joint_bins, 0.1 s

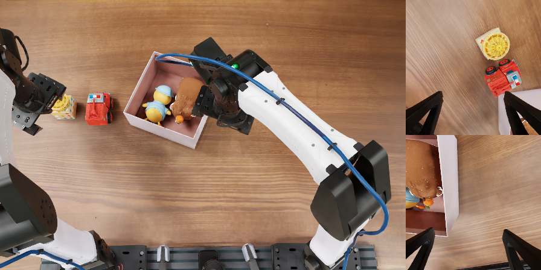R joints 36 108 94 -70 1 57, 309 -29 148, 8 5 -100, -36 -93 -7, 82. L joints 19 100 86 -70 -1 -42, 324 362 159, 9 3 -100, 87 -48 6, 76. Camera 29 25 884, 31 -1 -95, -1 -100 1

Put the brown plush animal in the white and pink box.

128 128 128 128 128 128 220 128 128 128 128 128 128 201
